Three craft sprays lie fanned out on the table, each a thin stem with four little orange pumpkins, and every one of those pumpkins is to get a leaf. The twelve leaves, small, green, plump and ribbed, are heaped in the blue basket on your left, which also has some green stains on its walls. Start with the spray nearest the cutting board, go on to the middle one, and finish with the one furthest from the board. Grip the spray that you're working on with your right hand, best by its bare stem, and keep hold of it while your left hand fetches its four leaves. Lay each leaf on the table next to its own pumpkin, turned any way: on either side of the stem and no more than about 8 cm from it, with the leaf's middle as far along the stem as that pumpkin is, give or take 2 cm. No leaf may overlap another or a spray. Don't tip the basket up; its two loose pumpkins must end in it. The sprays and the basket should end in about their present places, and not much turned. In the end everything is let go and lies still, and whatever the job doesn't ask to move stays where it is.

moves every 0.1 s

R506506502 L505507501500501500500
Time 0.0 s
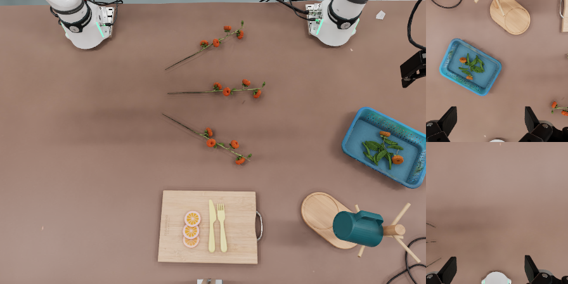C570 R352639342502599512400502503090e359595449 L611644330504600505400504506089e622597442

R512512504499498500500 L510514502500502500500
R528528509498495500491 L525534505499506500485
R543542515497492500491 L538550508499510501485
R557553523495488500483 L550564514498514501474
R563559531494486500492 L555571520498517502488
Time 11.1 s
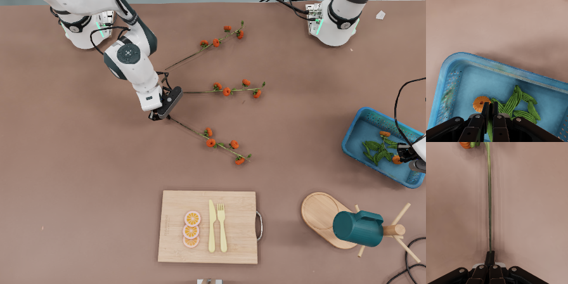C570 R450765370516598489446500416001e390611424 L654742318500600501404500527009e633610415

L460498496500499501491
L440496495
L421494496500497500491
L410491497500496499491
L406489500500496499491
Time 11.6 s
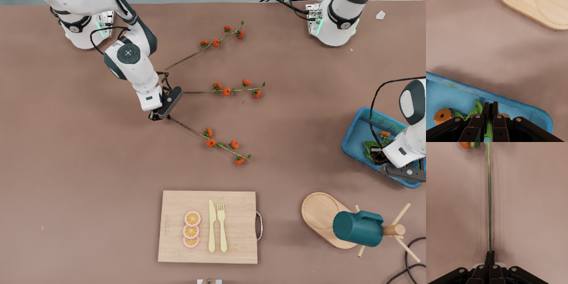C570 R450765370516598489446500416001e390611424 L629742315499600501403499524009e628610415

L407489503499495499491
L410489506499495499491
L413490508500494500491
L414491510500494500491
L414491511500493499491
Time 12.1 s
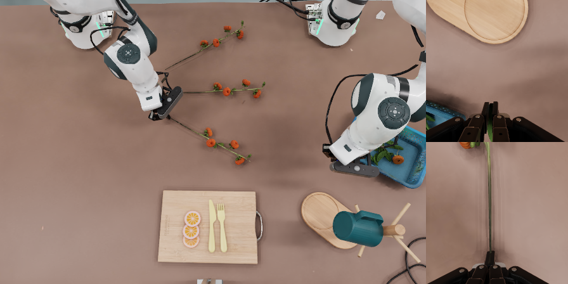C570 R450765370516598489446500416001e390611424 L596739318499600501402499518009e618609416

L413491512500493499491
L412491512500493499491
L412492515500494500491
L412494516500494500491
L416498518500495500491
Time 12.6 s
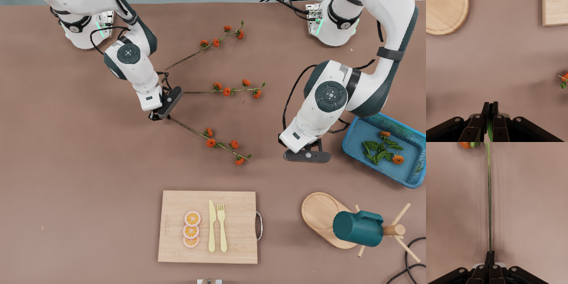C570 R450765370516598489446500416001e390611424 L559735327499600500400499509009e608609419

L418502519500495499491
L429515516500496499491
L439526513500497500491
L454546506
L464561501
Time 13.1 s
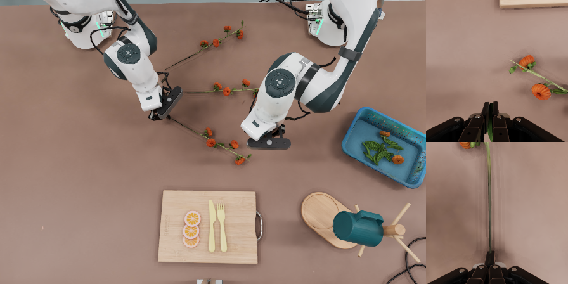C570 R450765370516598489446500416001e390611424 L536741337500600501400500505009e599613417

L475566495
L483565492
L488552489
L492539487
L493526487
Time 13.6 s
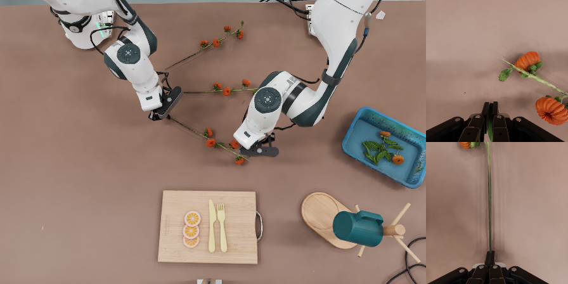C570 R450765370516598489446500416001e390611424 L532760339500600502400500504009e594622409

L493518488
L493512489
L494510490
L494508490
L494507491
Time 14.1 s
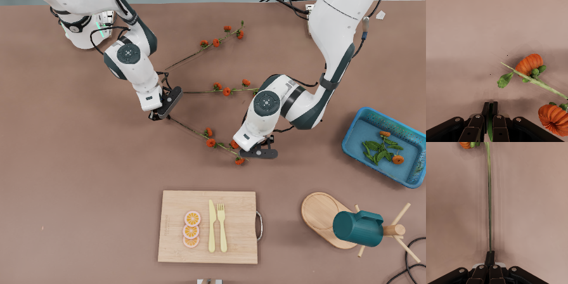C570 R450765370516598489446500416001e390611424 L532763338500600502400500504009e593624408

L494507491
L494506491
L495506491
L495506492
L496505494
L498503497
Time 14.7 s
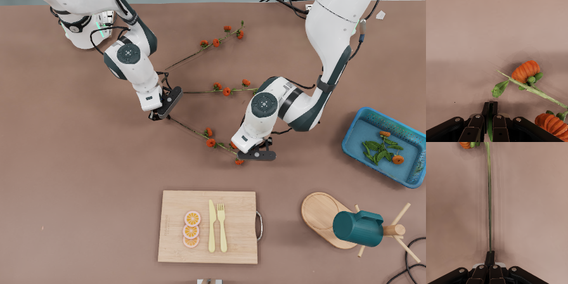C570 R450765370516598489446500416001e390611424 L530765336500600500400500504009e592626407

hold
hold
L502499500
hold
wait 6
L501499501500500500514
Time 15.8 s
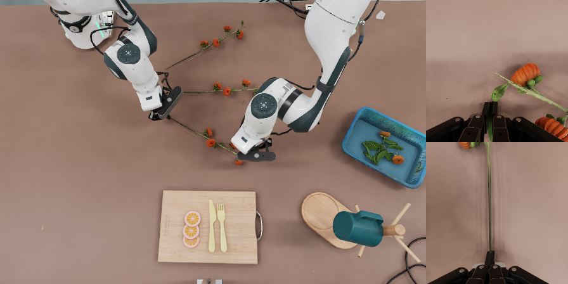C570 R450765370516598489446500416001e390611424 L530765335500600500400500504009e591626407

L501498501500500500514
L501498501500500500514
L501498501500500500505
L501490501
L501481501
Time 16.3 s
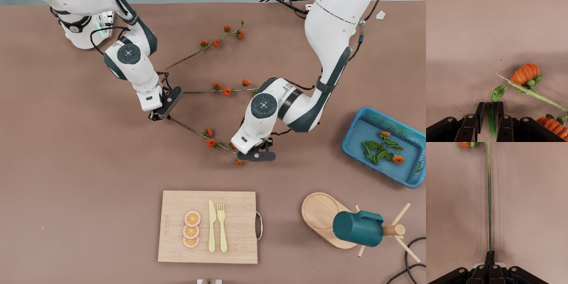C570 R450765370516598489446500416001e390611424 L530765335500600500400500504023e591626407

L502457502
L505436503
L516425506
L526422509502499500500
L543438513503499500500
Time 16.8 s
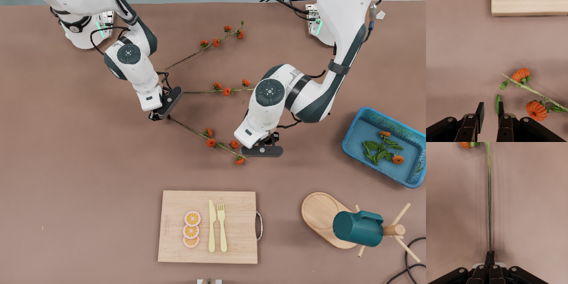C570 R450765370516598489446500416001e390611424 L532746332501600497400501503023e596617413

L556455517504499501500
L572477520504498502505
L583490522504498503505
L591497522504497503511
L593498520503497504506
